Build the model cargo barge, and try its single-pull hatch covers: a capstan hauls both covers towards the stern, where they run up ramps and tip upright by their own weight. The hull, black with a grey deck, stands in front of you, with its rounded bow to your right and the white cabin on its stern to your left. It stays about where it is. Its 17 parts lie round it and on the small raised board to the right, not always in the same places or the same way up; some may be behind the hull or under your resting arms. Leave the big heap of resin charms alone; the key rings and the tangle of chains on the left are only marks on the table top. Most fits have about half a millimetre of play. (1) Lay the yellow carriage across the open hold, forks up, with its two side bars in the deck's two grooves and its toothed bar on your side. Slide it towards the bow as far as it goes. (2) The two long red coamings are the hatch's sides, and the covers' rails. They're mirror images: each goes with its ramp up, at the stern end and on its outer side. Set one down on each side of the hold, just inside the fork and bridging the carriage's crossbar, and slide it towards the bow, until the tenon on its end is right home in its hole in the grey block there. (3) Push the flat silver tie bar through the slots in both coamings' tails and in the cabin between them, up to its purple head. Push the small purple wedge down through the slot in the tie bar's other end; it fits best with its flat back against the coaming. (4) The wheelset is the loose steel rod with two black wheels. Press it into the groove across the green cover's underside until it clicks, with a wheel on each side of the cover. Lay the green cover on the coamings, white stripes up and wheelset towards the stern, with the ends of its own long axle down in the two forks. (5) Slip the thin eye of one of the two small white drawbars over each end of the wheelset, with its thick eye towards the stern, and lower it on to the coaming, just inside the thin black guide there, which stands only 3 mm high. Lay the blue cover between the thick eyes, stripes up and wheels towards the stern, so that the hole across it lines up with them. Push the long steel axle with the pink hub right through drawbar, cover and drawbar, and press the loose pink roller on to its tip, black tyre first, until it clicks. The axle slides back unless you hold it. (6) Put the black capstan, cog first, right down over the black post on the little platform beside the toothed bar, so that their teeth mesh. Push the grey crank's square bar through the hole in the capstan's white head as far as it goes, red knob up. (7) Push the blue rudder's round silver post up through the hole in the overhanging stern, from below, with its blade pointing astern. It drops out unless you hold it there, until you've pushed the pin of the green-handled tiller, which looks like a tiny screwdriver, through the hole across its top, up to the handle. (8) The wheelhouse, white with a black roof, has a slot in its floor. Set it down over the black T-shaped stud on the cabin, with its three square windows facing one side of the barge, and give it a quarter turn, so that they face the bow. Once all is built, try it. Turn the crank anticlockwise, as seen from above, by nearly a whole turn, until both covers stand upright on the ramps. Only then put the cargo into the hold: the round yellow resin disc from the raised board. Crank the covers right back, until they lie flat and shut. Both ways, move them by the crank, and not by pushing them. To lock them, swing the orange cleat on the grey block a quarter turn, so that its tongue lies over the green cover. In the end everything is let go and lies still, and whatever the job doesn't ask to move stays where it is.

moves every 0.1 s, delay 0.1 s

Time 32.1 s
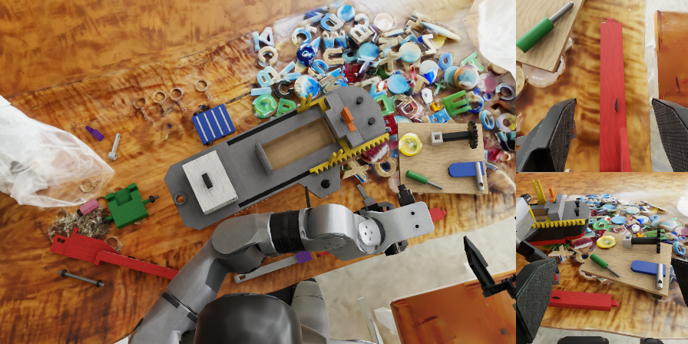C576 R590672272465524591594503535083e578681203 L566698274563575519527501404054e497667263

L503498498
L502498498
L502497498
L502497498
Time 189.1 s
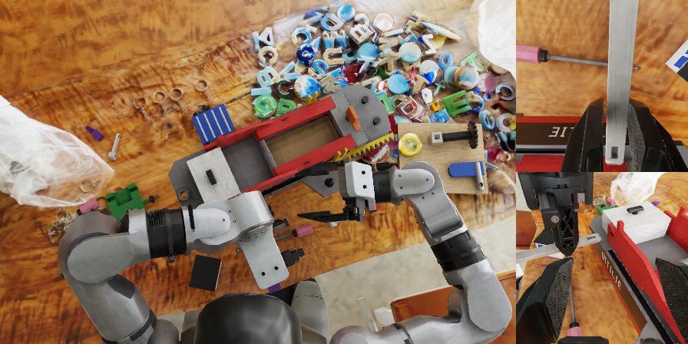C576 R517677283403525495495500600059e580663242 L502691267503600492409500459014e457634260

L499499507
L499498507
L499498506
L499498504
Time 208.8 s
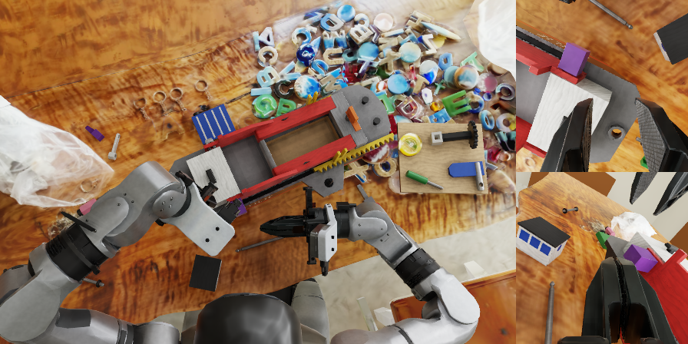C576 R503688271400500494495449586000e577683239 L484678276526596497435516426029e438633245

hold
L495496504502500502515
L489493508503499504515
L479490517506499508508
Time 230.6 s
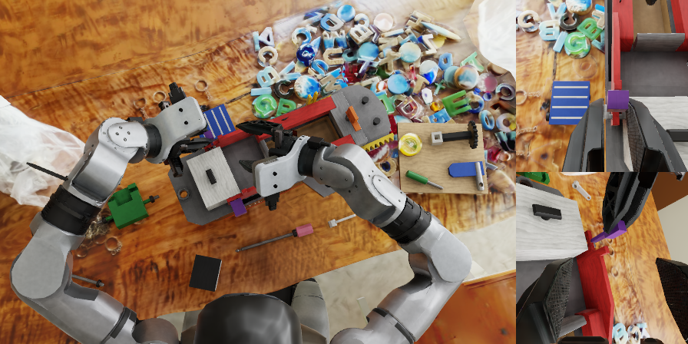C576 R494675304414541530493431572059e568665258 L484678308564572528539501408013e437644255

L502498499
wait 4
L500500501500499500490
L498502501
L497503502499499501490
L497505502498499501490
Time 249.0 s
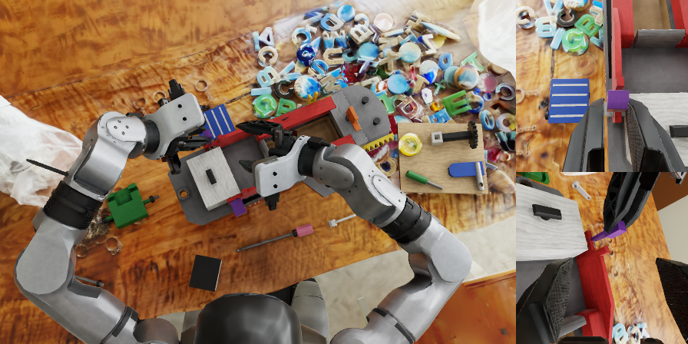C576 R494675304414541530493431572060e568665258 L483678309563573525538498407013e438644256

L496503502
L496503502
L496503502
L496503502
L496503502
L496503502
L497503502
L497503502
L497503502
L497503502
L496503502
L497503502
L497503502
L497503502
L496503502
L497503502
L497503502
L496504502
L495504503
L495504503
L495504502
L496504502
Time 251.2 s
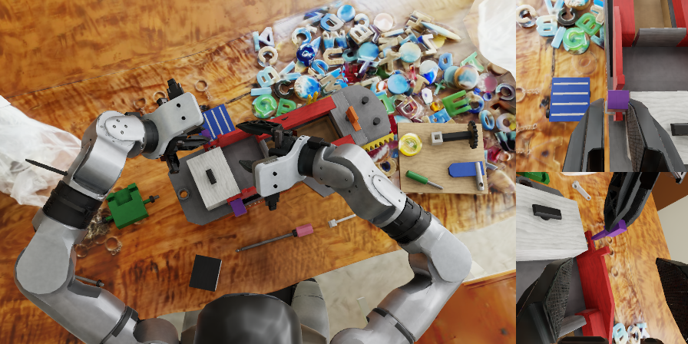C576 R494675304414541530493431572060e568665258 L483678309563573525538498407013e438644256

L496504502
L497504502
L497504502
L497504502
L496504502
L496504502
L496504502
L497504502
L497504502
L496504502
L496504502
L496504502
L496505502499497502490
L496506503499497502490
L495506503499497502490
L495506503499497501490
L496506503499497501490
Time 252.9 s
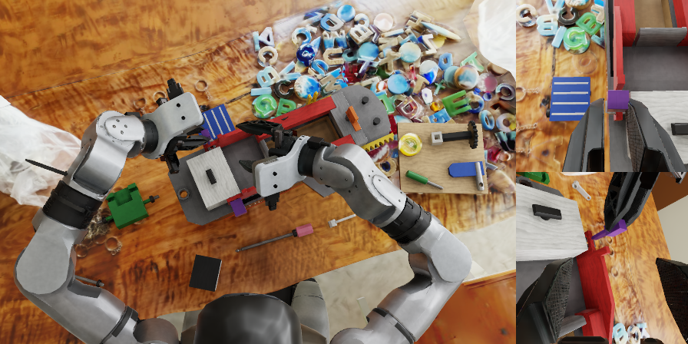C576 R494675304414541530493431572060e568665258 L482678309563574525538498408013e438644256

L496505503499497501490
L496506502499497501490
L496506503499497502490
L496506502499498502490
L496506502
L496506503
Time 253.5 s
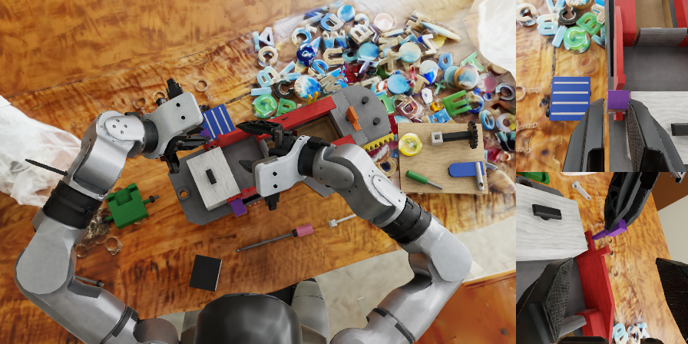C576 R494675304414541530493431572060e568665258 L482678309563574525539498408013e438644256

L496506503
L496505502
L496506502
L496506502
L495505503
L496506502
L495504504500498501490
L494503505500498500490
L494503505
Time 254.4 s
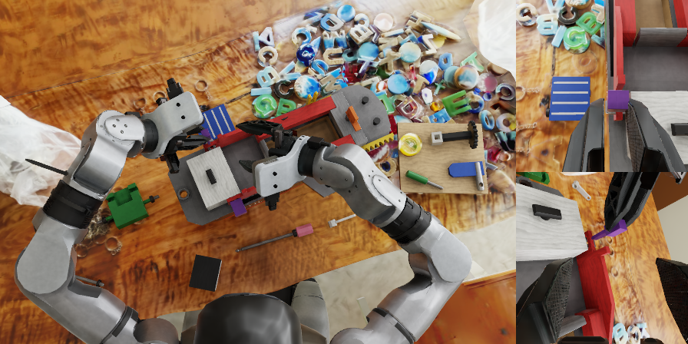C576 R494675304414541530493431572060e568665258 L482678309563573524538497408013e438644256

L495503505
L496503504
L496503504
L496503503
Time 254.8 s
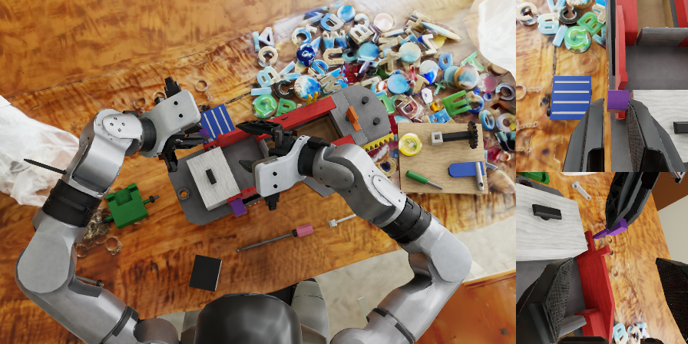C576 R494675304414541530493431572060e568665258 L482678309563573524539497408013e438645256

L496503503
L497503503
L497503503
L497503503
L497503503
L497503503
L497503503
L497503503
L497503503
L497503503
L497502503
L497502504
L497502504
L497502503
L504491502503501497490
L505490502503501497490
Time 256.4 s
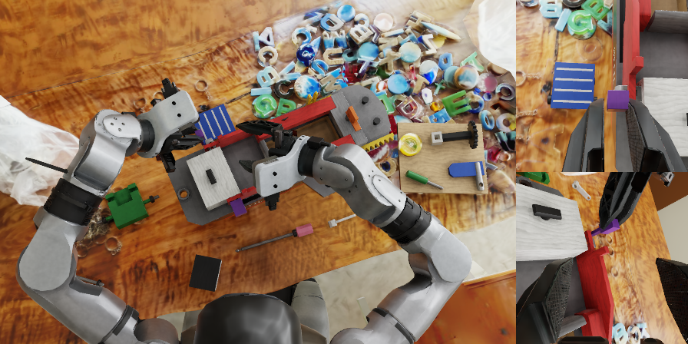C576 R494675304414541530493431572060e568665258 L479682310560576524542496410013e438645257

L506490502503502497490
L506491502503502498490
L505491502504502498490
L505491502504502498490
L506491501503502497490
L506491501503502498490
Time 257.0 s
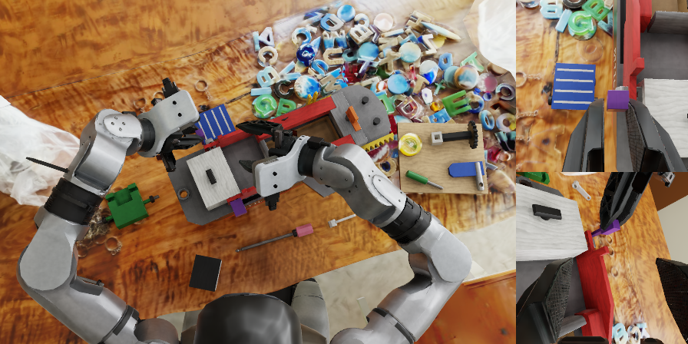C576 R494675304414541530493431572060e568665258 L479682310560576524542496409013e438645257

L506491501503502497490
L505491501503502497490
L506490501503502497490
L506490501503502498490
L506490501503502498490
L507489501504502497490
L508486501505503497490
L509485500505503496490
L510484500505504496490
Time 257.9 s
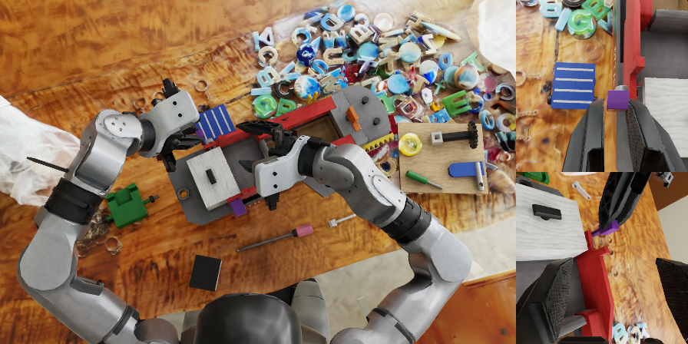C576 R494675304414541530493431572060e568665258 L480682310560577524542496409013e438645257

L511483500505504496490
L511482500505504496490
L510482501505503495490
L510483501505503495490
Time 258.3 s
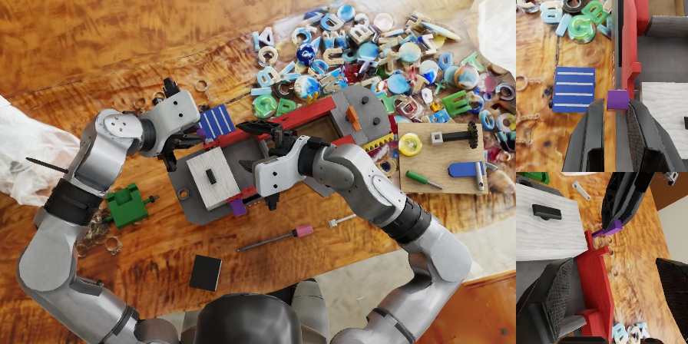C576 R494675304414541530493431572060e568665258 L480681310560576525541497409013e438645256

L510483501505503495490
L510484500505504495490
L510484500505504495490
L510484501505504496490
L510486500504503496490
L509486501504503496490
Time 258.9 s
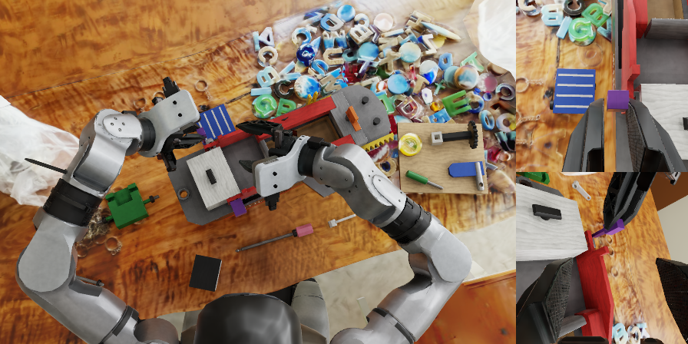C576 R494675304414541530493431572060e568665258 L480680310561575525541497409013e438645256

L509486501505503496490
L509486501504503496490
L509486500504503496490
L509486500504503496490
L508486501504502497490
L507487501504502497490
L507487500504502497490
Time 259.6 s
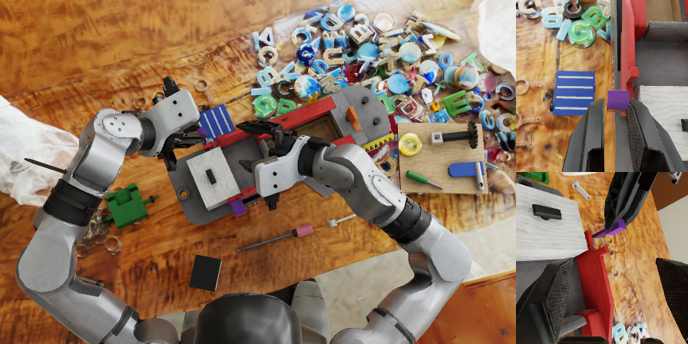C576 R494675304414541530493431572060e568665258 L481679310561575525541497409013e438645256

L507488500504503497490
L508488500504503497490
L508488500504503497490
L507488501504503497490
L508488500504503497490
L507488500504503497490
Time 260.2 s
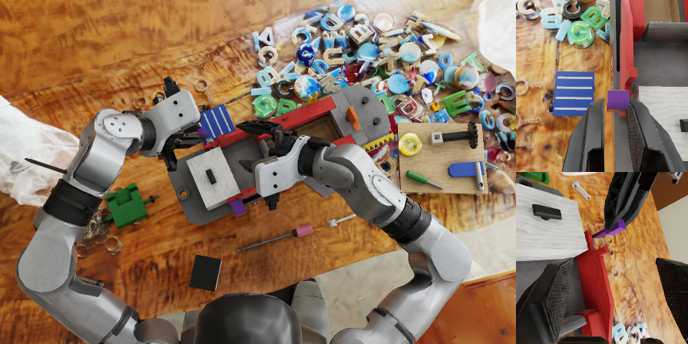C576 R494675304414541530493431572060e568665258 L481679310562575525540498408013e438645256

L507488501504502497490
L508488500503503497490
L507488500503502497490
L507488501504502497490
L506489501504502497490
L507490500504503497490
L508492500504503497490
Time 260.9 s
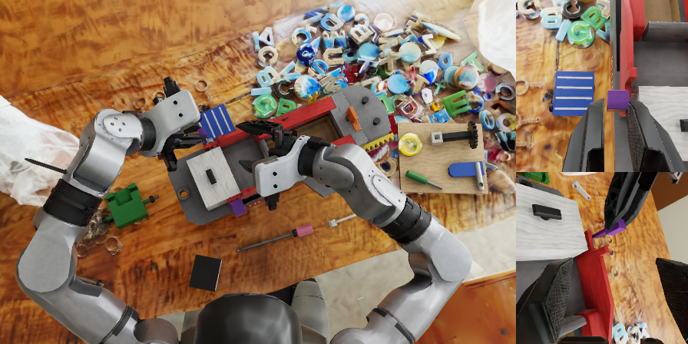C576 R494675304414541530493431572060e568665258 L481679310562575525540498408013e438645256

L508493500503503497490
L507492501503502497490
L506491502503502497490
L507491502503502497490
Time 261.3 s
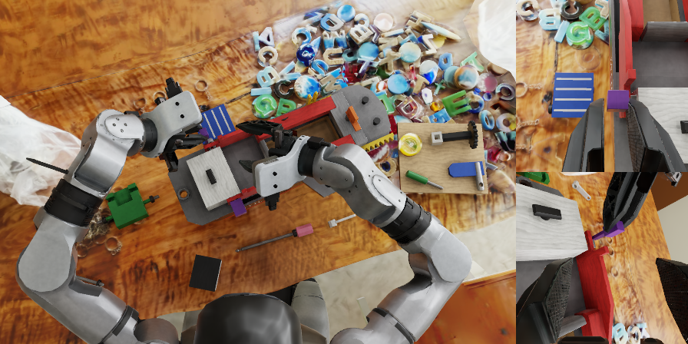C576 R494675304414541530493431572060e568665258 L481680310562574525539498408013e438645256

L508491502503502497490
L507491500503502497490
L507491499503502496490
L507491498502502497490
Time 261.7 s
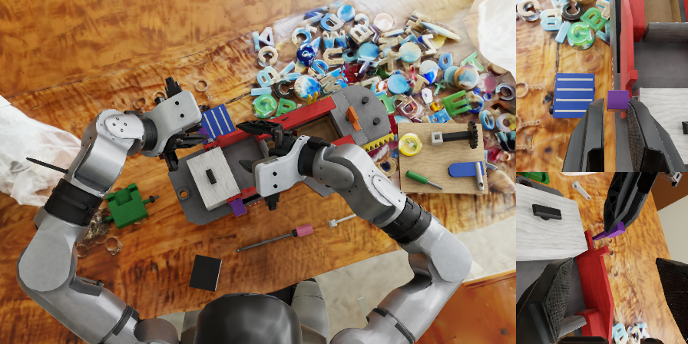C576 R494675304414541530493431572060e568665258 L482680310562574526540499408013e438645256

L507491497502502497490
L504491498502502497490
L503491498502502497490
L503491500502502497490
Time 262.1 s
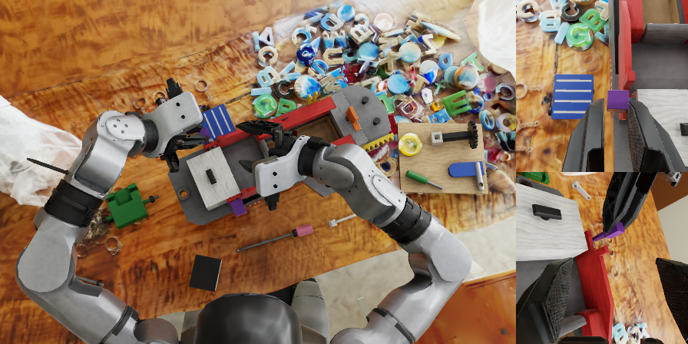C576 R494675304414541530493431572060e568665258 L482680310562574525540498408013e438645256

L503491502503502498490
L504491503503502498490
L505491504503501498490
L506491502503501497490
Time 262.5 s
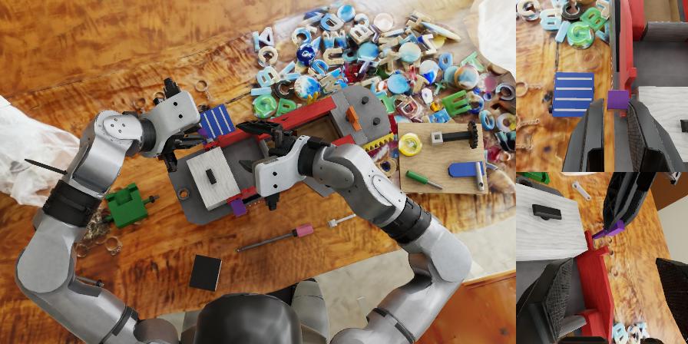C576 R494675304414541530493431572060e568665258 L481680310562574526540498408013e438645256

L507491500503502497490
L507493499503502497490
L507494499503503497490
L507495499502502497490
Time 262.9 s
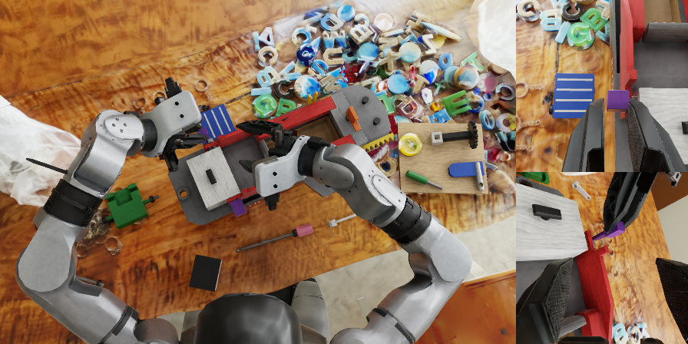C576 R494675304414541530493431572060e568665258 L482680310562574526540499408013e438645256

L506497499502502497490
L506498499502502498490
L506499499501502498490
L504499499
